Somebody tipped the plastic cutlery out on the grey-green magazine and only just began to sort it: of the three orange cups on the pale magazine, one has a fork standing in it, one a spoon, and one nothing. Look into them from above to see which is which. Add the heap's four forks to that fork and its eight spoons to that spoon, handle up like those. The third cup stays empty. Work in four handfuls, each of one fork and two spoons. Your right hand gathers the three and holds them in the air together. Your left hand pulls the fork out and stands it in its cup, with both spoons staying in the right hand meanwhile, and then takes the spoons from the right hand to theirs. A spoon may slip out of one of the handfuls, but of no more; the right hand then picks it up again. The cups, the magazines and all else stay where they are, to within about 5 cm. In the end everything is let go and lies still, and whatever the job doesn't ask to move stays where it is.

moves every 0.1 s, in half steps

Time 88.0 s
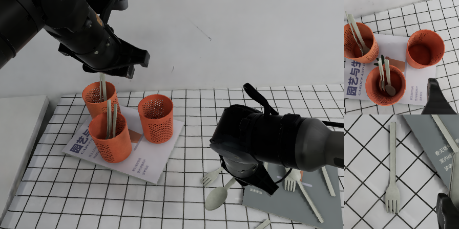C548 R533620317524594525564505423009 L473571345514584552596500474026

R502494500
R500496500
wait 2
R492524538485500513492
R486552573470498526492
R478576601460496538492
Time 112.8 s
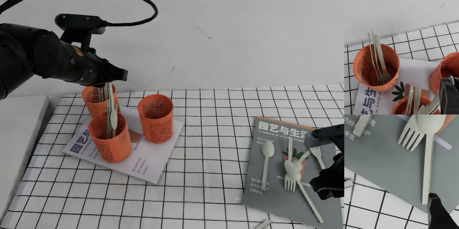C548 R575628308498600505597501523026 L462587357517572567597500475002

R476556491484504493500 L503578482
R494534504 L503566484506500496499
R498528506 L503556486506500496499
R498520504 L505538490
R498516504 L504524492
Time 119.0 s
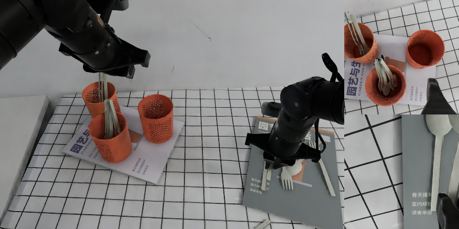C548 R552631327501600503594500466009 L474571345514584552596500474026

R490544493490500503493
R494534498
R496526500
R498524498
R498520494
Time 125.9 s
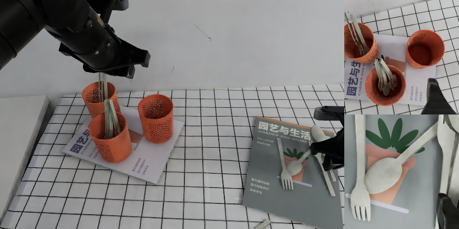C548 R587634328499600507600502496009 L474571345514584552596500474026

R502514500
R502510500
R500510500
R500510500
R502508500
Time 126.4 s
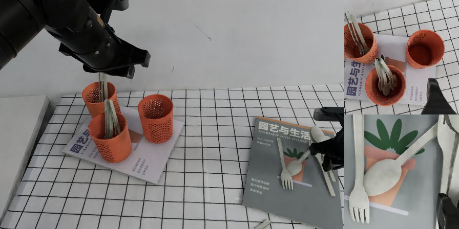C548 R588635328499600507600501496009 L474571345514584552596500474026

R502506498
R500504500
hold
hold
hold
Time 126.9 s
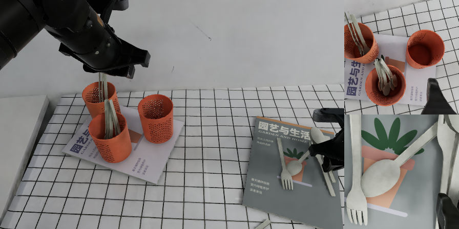C548 R588635328500600506600501496009 L474571345514584552596500474026

hold
R500506500
R500512498498498500492
R500516498
R500518498
R500516500
R500512500
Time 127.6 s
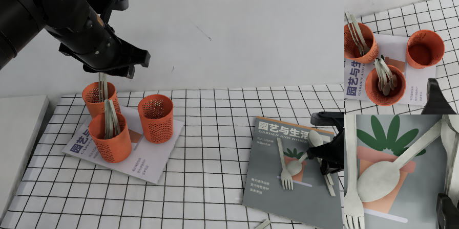C548 R588639328500600505600501496009 L474571345514584552596500474026

R500508500
hold
R500510500500500500514
R500520500500500500509
R500518500500500500505
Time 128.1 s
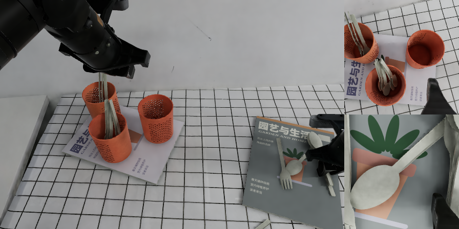C548 R588640328500600505600500496018 L474571345514584552596500474026

R500510500
R500502500500498500483
R500502500500498500483
R498502498500500502492
R498502498500500502492
R498502500500500500492
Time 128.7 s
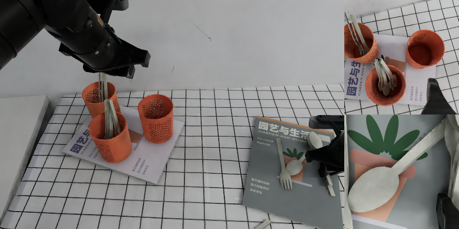C548 R588641328500600505600500496009 L474571345514584552596500474026

R498460500
R498420500
R453416517505520514492
R410428535512540527492
R371448545512558539492
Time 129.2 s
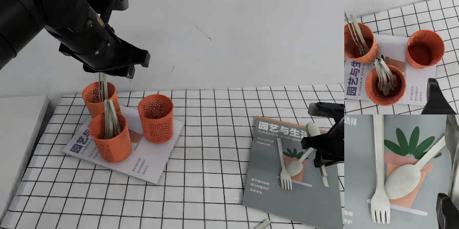C548 R579632330493599508599508485009 L474571345514584552596500474026

R355454548511566547492
R349450545509570551492
R349446543507570552492
R348440537501570554492
R348434533497570558492
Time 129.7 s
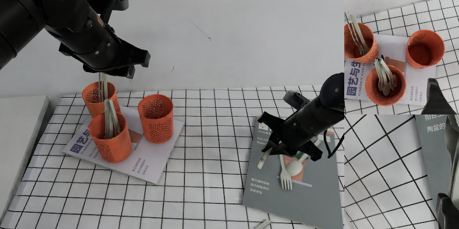C548 R549626336468593518574536443009 L474571345514584552596500474026

R346428523488570561492
R347424515482570563492
R350420503474570565492
R350418495468568566492
R353414486460568568492 L511520455497508478500
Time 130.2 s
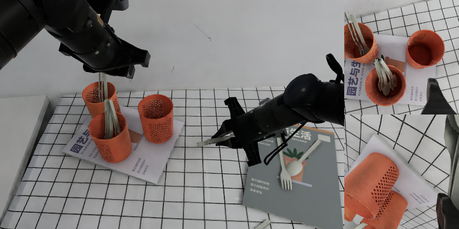C548 R518616336444579524521541411009 L474572344515585551596499473026

R355410480454566567492 L521540409494518458500
R359406470446564569492 L525550381497516440500
R362404462440562571492 L523546377504508432500
R367402450430562570492 L506548390510490430500
R371400441422560572492 L492554403512478433500
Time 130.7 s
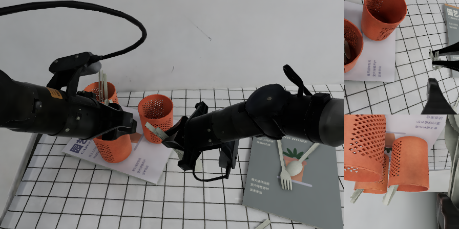C548 R489604327425561525468498405009 L476584319549573548587461469026

R414422461445540551492 L489532443510480457500
R457444484472522530492 L493510480509488476500
R486460501493508514492 L496492502509494490500
R494466506499504510492 L498494504506496496500
R494466504502502508492 L498496502
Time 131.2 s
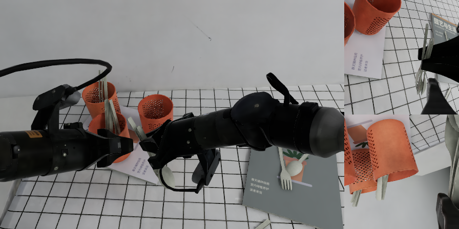C548 R482599323420555525457476413009 L475587314556563554582450473026

R494466504502500508492 L498498502
R496472502502500506492
R498484500
R500494500
hold
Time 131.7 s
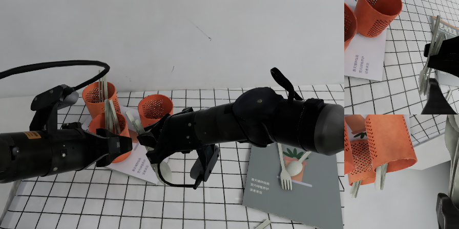C548 R481596324419552526457477413009 L474587314556562555582450473026

hold
L498492542498500498500
L495482584496500494500
L499480588
L504488570
L510496543
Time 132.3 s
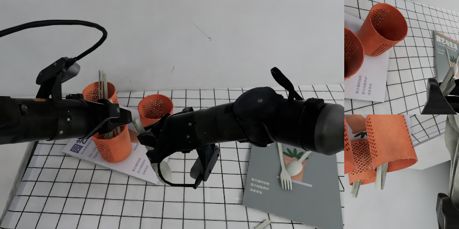C548 R481596324419552526457476413009 L473584327556561556582447476026

L514502527
L513504517
L511504513
L509502511
L508500508
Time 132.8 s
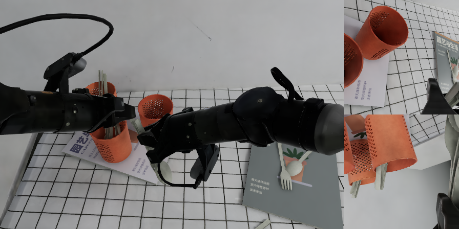C548 R481596324419552526457476413009 L474585331556562554581447476026

L506498506500502500473
L506496504500502500473
L504498504500502500488
L498504506
L498502506
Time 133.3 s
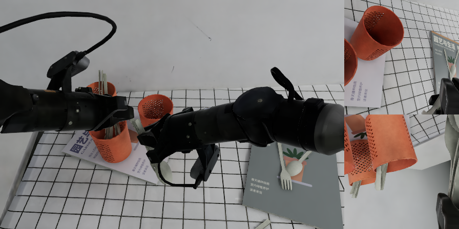C548 R481596324419552526457476413009 L476585331558561554581446474001

L498502504
L498502504
L498502504
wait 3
L498500502504500506499
L498500502507502512499
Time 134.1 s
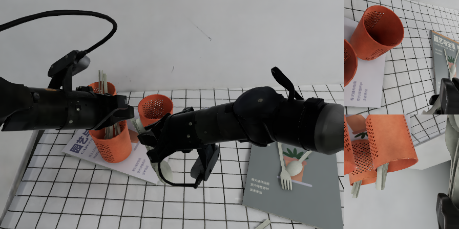C548 R481596324419552526457476413009 L476585331558562553581447474001

L496498504511504519499
L494498504513506523499
L490500505513506525499
L484502507515504525499
L471504514511502517499
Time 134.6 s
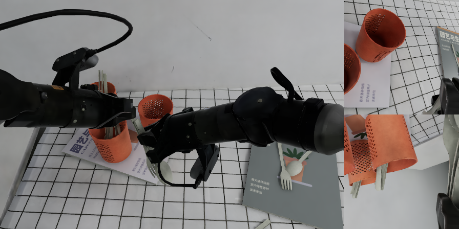C548 R481596324419552526457476413009 L477584331554565553584456469001

L457506522507500510499
L452454539513492519499
L449406555516486527499
R502506498 L448382571520480531499
R502508500 L460386564513478525499
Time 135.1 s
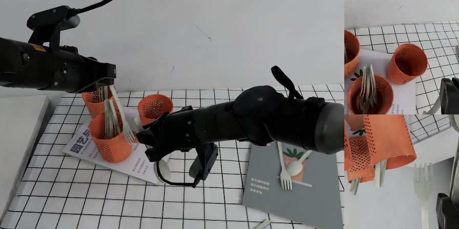C548 R481594324418551526457476413009 L466570343538565565592474471001

R502508500 L460430576507480522499
R502506500 L455466592503484520499
R502506500 L448490603503486518499
R502506500 L444496609505486516500
R502504500 L442496611507486516499
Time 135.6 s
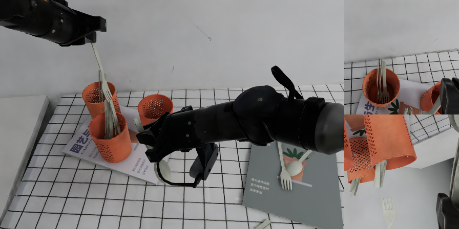C548 R481595324418552526457477413009 L455564366521566572598489482001

R502504500 L443492613509488519500
L450502601505490516500
L459514588501492514500
L472534567494496508500
L483546549490498503500
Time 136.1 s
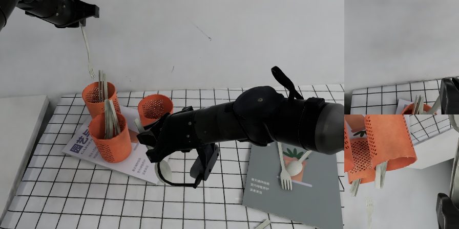C548 R481595324419552526457476413009 L444569388508566575599500489001

L495558524488500501500
L504564504486502499500
L509574486492502498500
L509584480
L509584478
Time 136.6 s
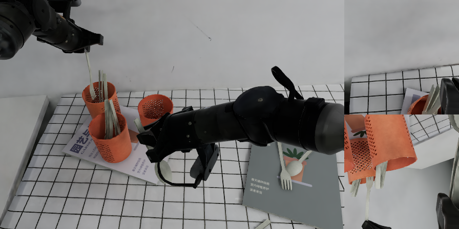C548 R481595324419552526457476413009 L441589389507573568599501489001

L509572478504502494500
L509554480506502494500
L509546482506500496500
L511528487506500496500
L513514489506500496500
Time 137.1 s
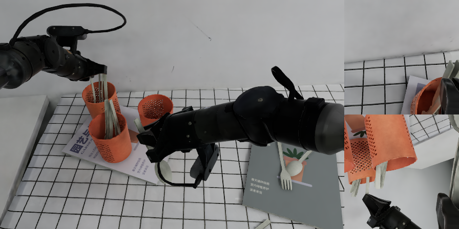C548 R481595324419552526457476413009 L440605385507573568599501489001

L514496493506500494500
L514484495506500494500
L514482493504500496500
L514482493
L514482493
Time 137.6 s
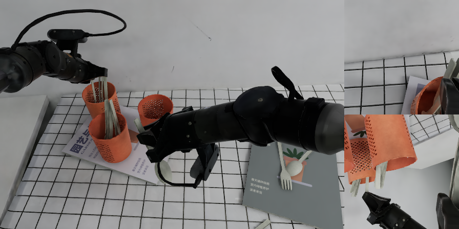C548 R481595324419552526457476413009 L440605385507572569599501489001

L514482493
L510486495
L508492496
L508496498
L506498498
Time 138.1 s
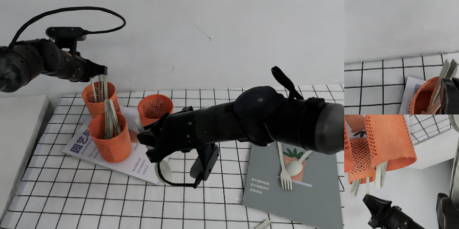C548 R481595324419552526457476413009 L441603385508571570599500489001

hold
hold
hold
L500502500500500500527
L500502500500500500527
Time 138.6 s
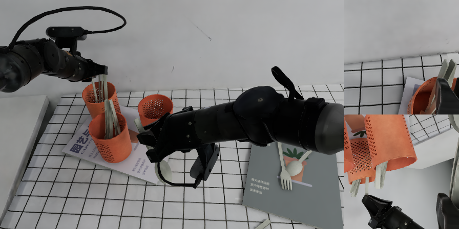C548 R481595324419552526457476413009 L441603384508571570599500489017

L500502500500500500517
hold
hold
hold
hold
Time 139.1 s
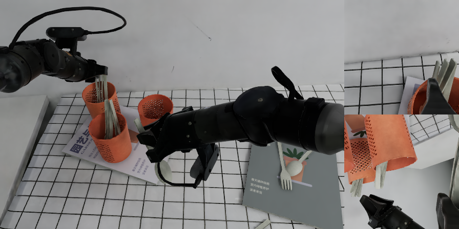C548 R481595324419552526457476413009 L441603384508571570599500489026

L500464496
L500426492
L516410473500502496500
L529410456498506492500
L554440425495510486500
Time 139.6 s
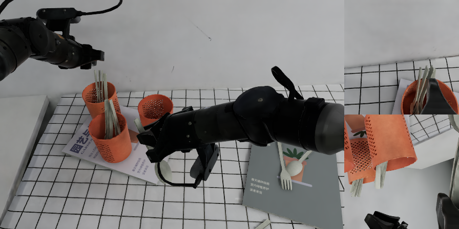C548 R481595324419552526457476413009 L444589380511569571599497488026

L576464402493512480500
L587484385492514473500
L587494377490514473500
L579498372490514473500
L573500372492514473500
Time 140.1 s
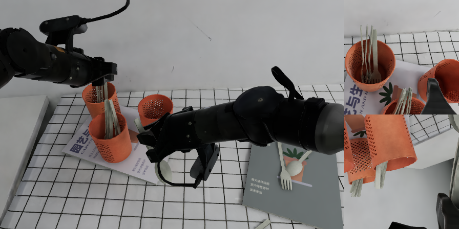C548 R481595324419552526457476413009 L461585356529569566596479480026

L566506370492512471500
L562510367492512471500
L554516367492512473500
L548520367492512473500
L540528366492510473500
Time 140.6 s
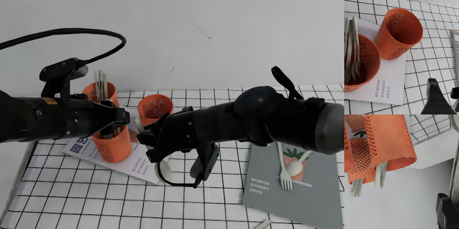C548 R481595324419552526457476413009 L471587329546566559589461475026

L534534366490510473500
L521524413493506482500
L510510461497504490500
L504500492
hold
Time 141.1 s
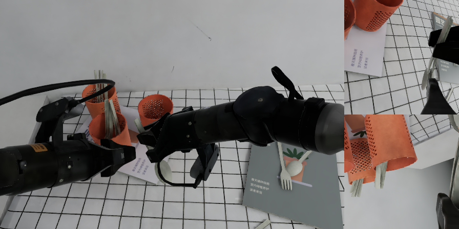C548 R481595324419552526457476413009 L476591312556562555582449474026

hold
hold
hold
L506494538500500504500
L514488573502502508500
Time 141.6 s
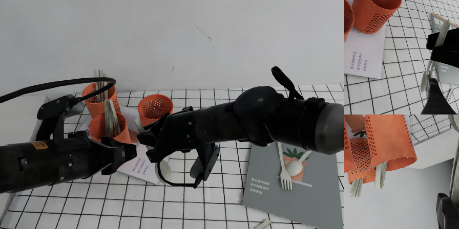C548 R481595324419552526457476413009 L476590315556562555582450473026

L516486579504502506500
L512492567
L511498545
L510500535
L508502527
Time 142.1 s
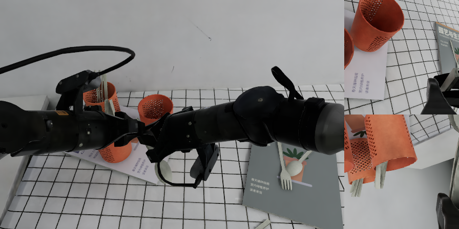C548 R481595324419552526457476413009 L479590325555563555583452472026

L507502520
L505500514
L503498510
L504496508500500500473
L502498506500500500473
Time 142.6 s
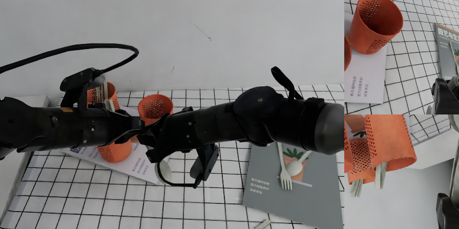C548 R481595324419552526457476413009 L480590327555563554583452471008

L502498506500498500488
L495502510
L495500510
L496500508
L496500506
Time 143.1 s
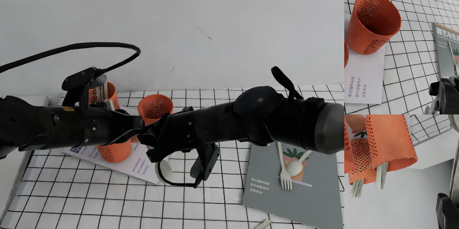C548 R481595324419552526457476413009 L481590327556563554583452471004

L496500506
L496500506
L496500504
L496500504
L496500504
L496500504
L498500504
L498500504
L498500504
L498500504
hold
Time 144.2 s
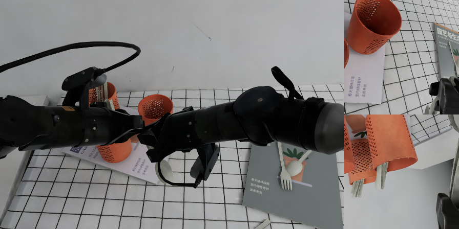C548 R481595324419552526457476413009 L481590327555563554583452471003

hold
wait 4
R500500500500500500519
R500500500500500500519
R500500498500500500513
R500500498 L515502479494510498498
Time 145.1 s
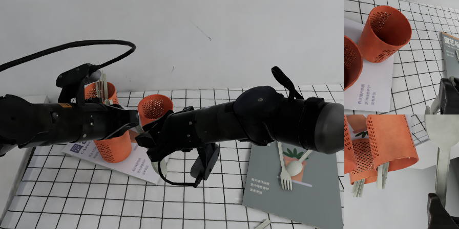C548 R481595324419552527456476413026 L478590331552562559585454474003

R498500498 L519502475492510498498
L517502477494510498498
R519490487 L497506490496508498498
R539478476 L476510501
R536492436505480488500 L469460524501502510498
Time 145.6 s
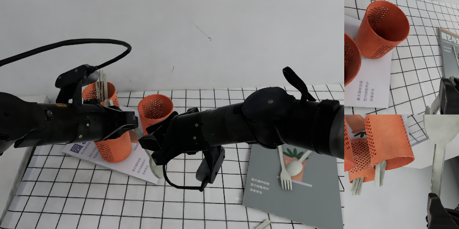C548 R484593321418552526458477413026 L477589330554563556584453472002

R524512403509460476500 L470412540505498522498
R519540375514444467500 L469384556506494528498
R520554359516436461500 L462384562508492535498
R534562358518434459500 L462422570510492541498
R548564363520434457500 L463452578511490549498
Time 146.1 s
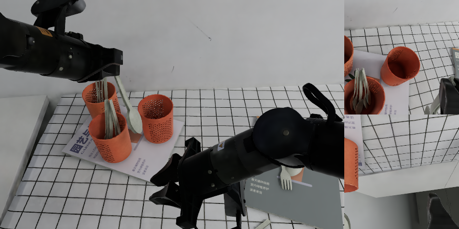C548 R489600295427569500493493401026 L470567344538567563592474472002

R569566374525432453500 L461486586513490551498
R583568385527432451500 L461504588513490547498
R602568402531430448500 L460524572508492533498
R615566414533430446500 L463538556503496516498
R634562442541428442500 L476526535
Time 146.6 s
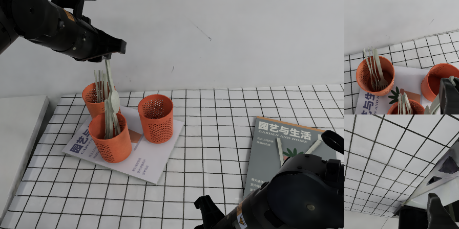C548 R508613271459590487542506410026 L463570358518571568597499475002

R644556462548428439500 L487510521
R650542499556428437500 L498502508
R653530525564428438500 L500500504
R639506558572430440495
R626488581577434444495
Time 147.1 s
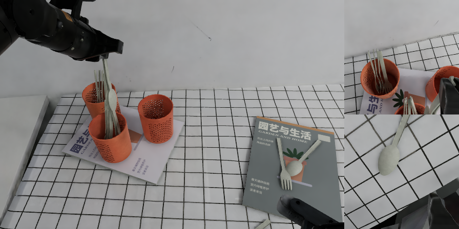C548 R538619271501599517585508448024 L462571360518571568597500475002

R578484565554458463500
R538490540529480482500
R511496517510494493500
R504500508
R504500506
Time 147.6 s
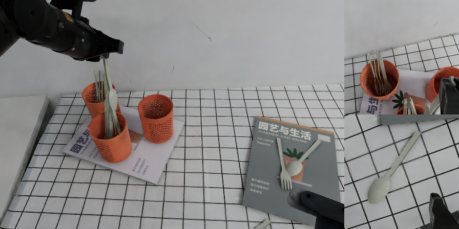C548 R544617277508594534592506461023 L462571360518570569597500475002

R504500506
R502500504
hold
hold
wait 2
R493524522488522507500 L500526496
